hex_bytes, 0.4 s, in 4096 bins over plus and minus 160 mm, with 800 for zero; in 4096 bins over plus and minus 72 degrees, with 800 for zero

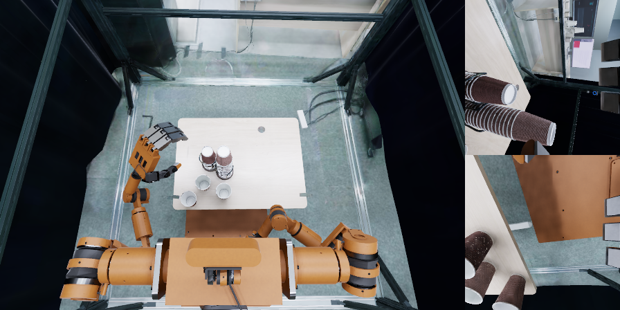R 95 1340 -4, -10 70 71, 98 -7 21, 104, tips -128 -35 145, -210 -152 119, -188 -184 116, -163 -211 102. L -237 1053 351, 58 78 22, -6 -22 97, 97, tips -131 48 138, -190 157 120, -165 186 119, -136 209 108. Camera 1463, 1 95 32, 100 -2 0

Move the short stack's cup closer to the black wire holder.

80080080080080080018C800800800800800800800800800800800800B243DFCA682395663F335800800800800800800800800800800800800
